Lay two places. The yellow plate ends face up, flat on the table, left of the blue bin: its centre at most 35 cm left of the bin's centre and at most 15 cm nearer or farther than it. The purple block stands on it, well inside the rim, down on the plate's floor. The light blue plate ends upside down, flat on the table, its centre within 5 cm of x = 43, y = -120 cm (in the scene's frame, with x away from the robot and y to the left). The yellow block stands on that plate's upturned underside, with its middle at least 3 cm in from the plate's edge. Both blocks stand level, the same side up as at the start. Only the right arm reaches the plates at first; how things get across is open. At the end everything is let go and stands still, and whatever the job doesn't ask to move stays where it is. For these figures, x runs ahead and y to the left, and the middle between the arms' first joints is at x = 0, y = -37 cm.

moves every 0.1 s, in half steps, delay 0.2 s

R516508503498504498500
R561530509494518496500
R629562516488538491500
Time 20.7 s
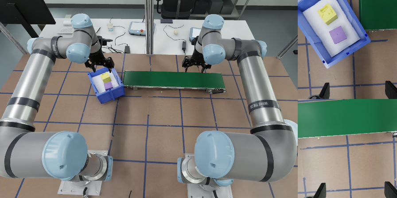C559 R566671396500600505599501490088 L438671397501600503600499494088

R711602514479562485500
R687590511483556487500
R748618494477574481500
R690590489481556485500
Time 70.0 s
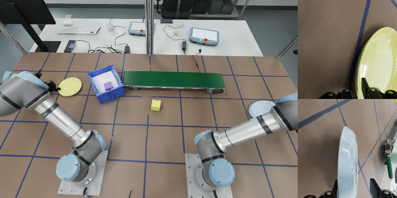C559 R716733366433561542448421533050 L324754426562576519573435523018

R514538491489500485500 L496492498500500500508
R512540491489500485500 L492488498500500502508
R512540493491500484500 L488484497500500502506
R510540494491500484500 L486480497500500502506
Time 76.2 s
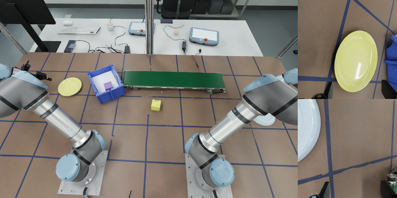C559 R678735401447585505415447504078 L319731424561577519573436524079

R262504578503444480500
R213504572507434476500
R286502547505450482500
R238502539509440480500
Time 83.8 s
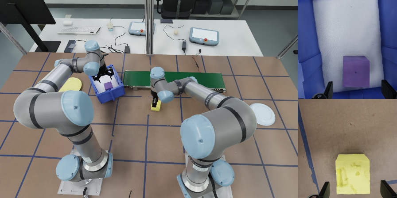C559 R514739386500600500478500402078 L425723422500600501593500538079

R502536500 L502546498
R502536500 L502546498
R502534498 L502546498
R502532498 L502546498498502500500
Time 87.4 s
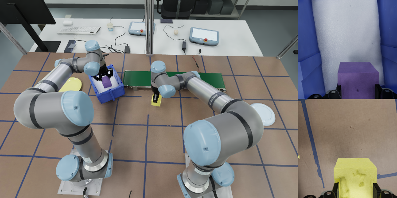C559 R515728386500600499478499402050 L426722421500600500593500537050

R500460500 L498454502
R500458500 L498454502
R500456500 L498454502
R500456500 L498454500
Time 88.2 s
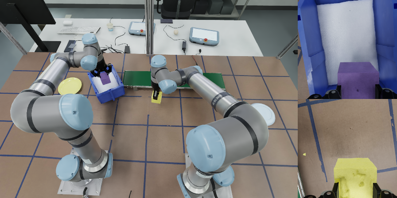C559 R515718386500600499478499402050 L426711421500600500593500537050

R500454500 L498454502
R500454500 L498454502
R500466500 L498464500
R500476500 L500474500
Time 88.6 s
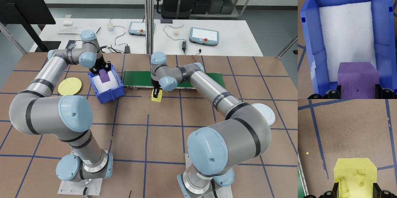C559 R515713386500600499478499402050 L426706422500600500593500537050

R500486500 L500484500
R500492500 L500492500
R500496500 L498496502
L498496502
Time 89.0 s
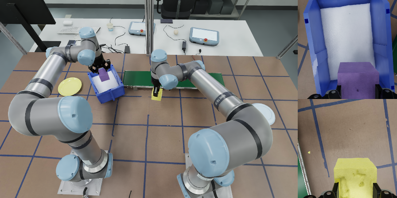C559 R515710386500600499478499402050 L426702421500600500593500537050

L498498502
hold
R506502506500502500490
R529506523500508500490
R566510547500516500490
R612518577500526500490
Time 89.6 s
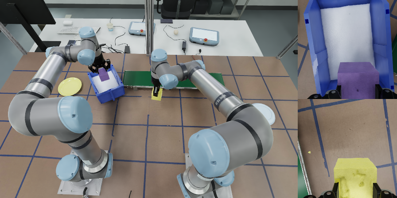C559 R515709386500600499478499402050 L426702422500600500593500537050

R665528602500538500490
R718536621500548500490
R683530597500540500490
R723536601500548500490
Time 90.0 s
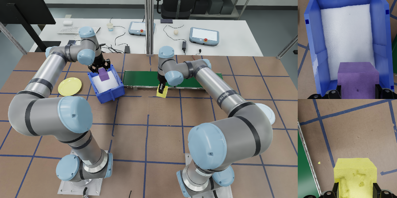C559 R527711394500600500469500405050 L426702422500600500593500537050

R767540597500556500490
R722534575500546500490
R774540569500554500490
R707530546500540500490
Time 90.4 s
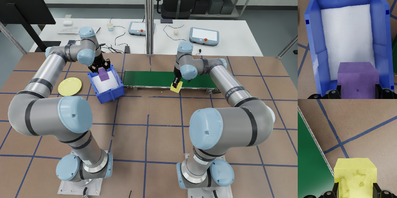C559 R554714407500600500450500413050 L425702422500600500593500537050

R764538537498550500490
R703530524498538500490
R769538511498550500490
R708530502500538500490
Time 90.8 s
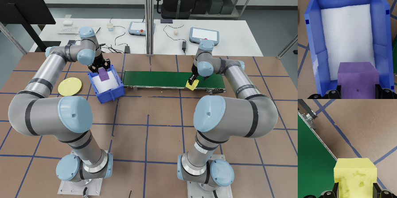C559 R583718414500600500434500425050 L425702422500600500593500537050

R771538483500550500490
R709530482500538500490
R768538457500550500490
R706532462500540500490
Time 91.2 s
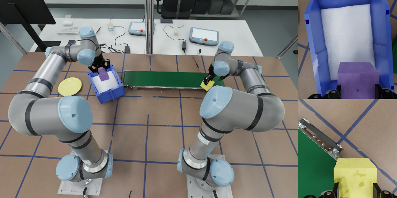C559 R611722415500600500421500438050 L425702422500600500593500537050

R759538431500550500490
R699532442500538500490
R744538410500548500490
R687530427500536500490
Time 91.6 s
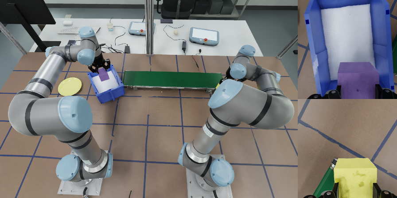C559 R640725410500600500411500454050 L425702422500600500593500537050

R723536395500544500490
R744538366500550500490
R699532386498542500490
R705534364498544500490
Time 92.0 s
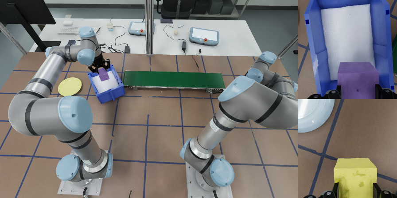C559 R666729400500600500404500471050 L425702422500600500593500537050

R695534356500544500490
R685534351500542500490
R661532360500538500490
R621526388500528500490
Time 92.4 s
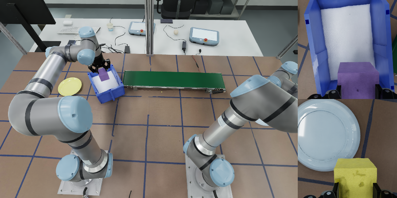C559 R691732384500600500401500489050 L425702422500600500593500537050

R578518424500518500490
R544512456500512500490
R523508477
R511506489
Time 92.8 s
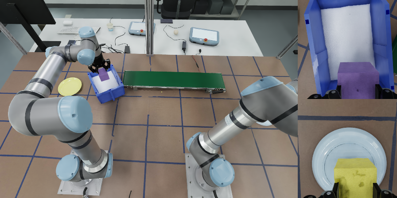C559 R707735370500600500400500502050 L425702422500600500593500537050

R506506496
R502506498
R502506500
hold
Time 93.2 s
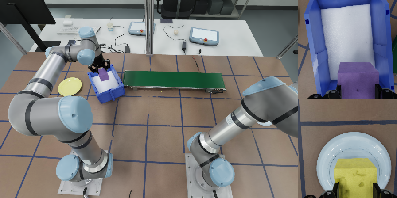C559 R709736368500600500400500504050 L425702422500600500593500537050

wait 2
L469506514500494500490
L380522546500480500490
L256546578500460500490
L271542573500462500490
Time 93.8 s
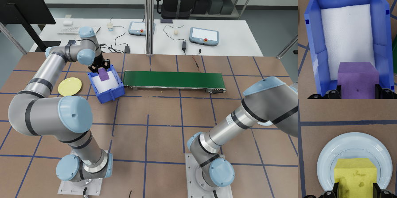C559 R709736368500600500400500505050 L425702422500600500593500538050

L173562576500448500490
L244550553500460500490
L305538534500470500490
L247550521500462500490
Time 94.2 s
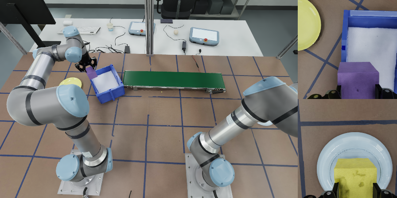C559 R709736368500600500400500505050 L397708431500600500585500552050

L302540512500470500490
L244552501500462500490
L302542496500470500490
L315538489500472500490
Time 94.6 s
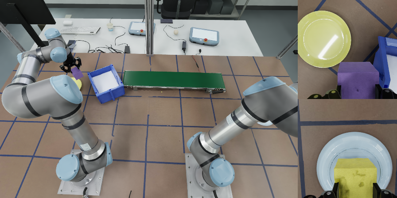C559 R709736368500600500400500504050 L369713434500600500577500564050

L373526490500482500490
L418518492500488500490
L454510496500494500490
L476506497
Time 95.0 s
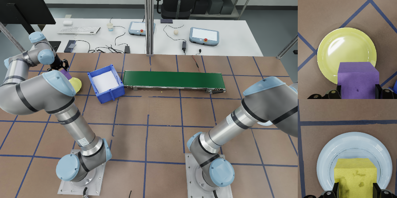C559 R709736368500600500400500504050 L347718433500600500569500573050

L488502499
L492502500
L494500500
L496500502
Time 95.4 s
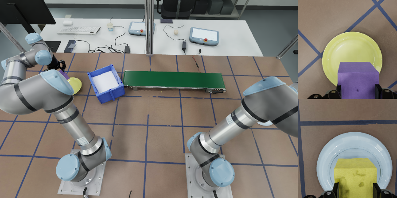C559 R709736368500600500400500504050 L344718433500600500567500574050

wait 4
R498502500 L498512500
R498506502 L498522498
R496510504 L498530498
R496512506 L498538498
R496516508 L500542498
R496518508 L500544498
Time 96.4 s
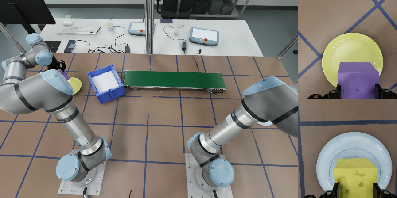C559 R709737368500600500400500504050 L343720433500600500567500574050

R496518508 L500546498
R496518508 L500546498
R496518508 L500546496
R496518506 L500546496
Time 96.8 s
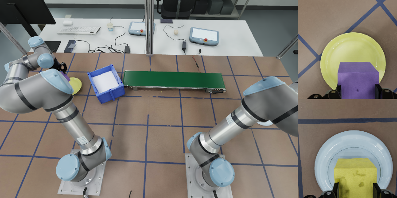C559 R709738369500600500400500504050 L343725433500600500567500574050

R498516506 L500546496
R498516506 L500546498
R498516504 L500546498
R498514504 L500544498
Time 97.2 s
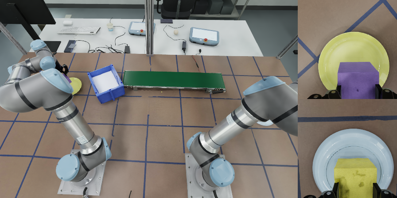C559 R708740370500600500400500504050 L343730433500600500567500574050

R500514502 L500544498
R500514502 L500544498
R500512502 L500546496
R500510500 L500546496
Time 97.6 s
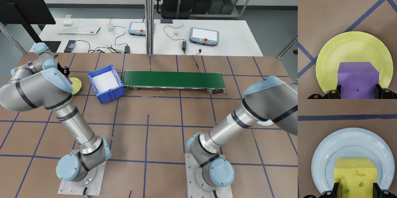C559 R708742370500600500400500504050 L343735433500600500567500574050

R500508500500498500520 L500546496
R500506500500498500520 L500546496
R498504500500498500524 L500544498
R498502500500500500524 L500544498
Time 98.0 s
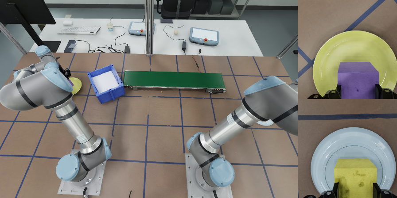C559 R708743370500600500400500504050 L343741433500600500567500574050

R498500500500500500525 L500540498
R500498500500500500509 L500536498
R500492502500500500505 L500528498500500500521
R500488502 L500520498500500500521
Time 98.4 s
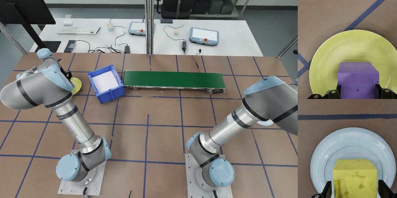C559 R708743370500600500400500504073 L343746433500600500567500574050

R500484502 L500512498500500500529
R502478502 L502504498500500500529
R502476502 L502492498500500500528
R502476502 L502480498500500500513
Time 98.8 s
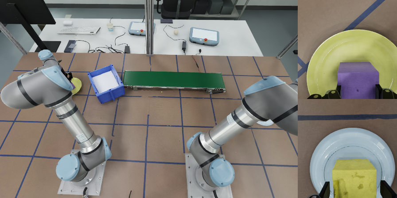C559 R708742370500600500400500504078 L343748433500600500567500574058

R502474502 L500470498
R502474502 L500460498
R502470502 L500454500
R502466502 L498454500
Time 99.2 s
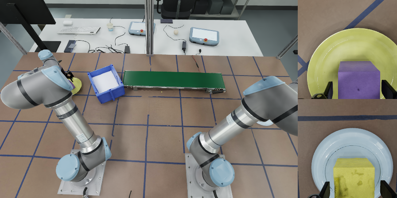C559 R708740370500600500400500504078 L343747432500600499567500574079

R502460502 L500452502
R502458502 L500452502
R502456502 L500452502
R502454500 L500452500
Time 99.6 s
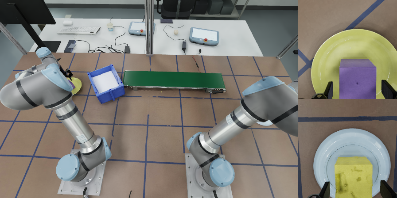C559 R708737370500600500400500504078 L343743432500600499567500574078

R502454500 L500452500
R502454500 L500452500
R502454500 L500452500
R502454500 L500452502
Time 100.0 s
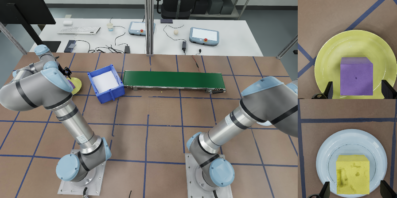C559 R708732370500600500400500504078 L343738432500600499567500574078

R502464502 L498462502
R502474502 L498472502
R502484502 L500480500
R502490502 L500486500
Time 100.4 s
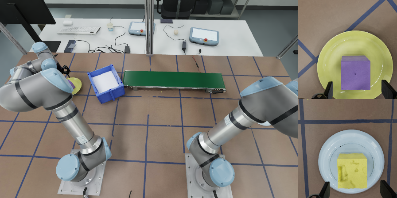C559 R708727370500600500400500504078 L343733432500600499567500574078

R502492500 L500490500
R502494500 L500492500
L500492500
L500492500
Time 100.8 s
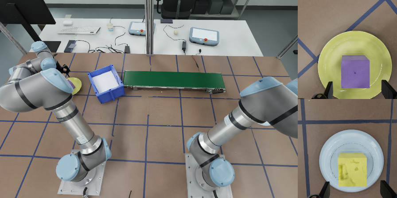C559 R708726370500600500400500504078 L343732432500600499567500574078

L500494500
hold
hold
hold
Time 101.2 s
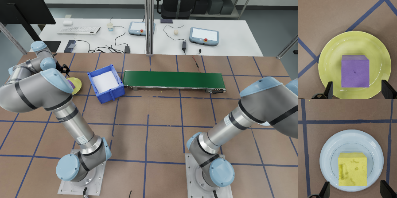C559 R708725370500600500400500504078 L343731432500600500567500574078

hold
hold
hold
hold
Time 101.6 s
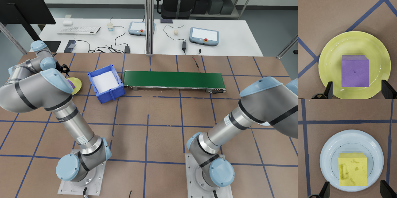C559 R708725370500600500400500504078 L343731432500600500567500574078

hold
hold
hold
hold
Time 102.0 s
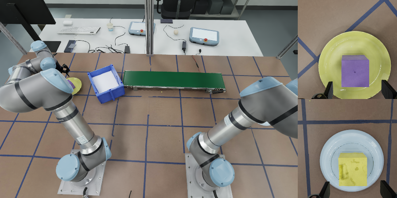C559 R708725370500600500400500504078 L343731432500600500567500574078

hold
hold
hold
hold
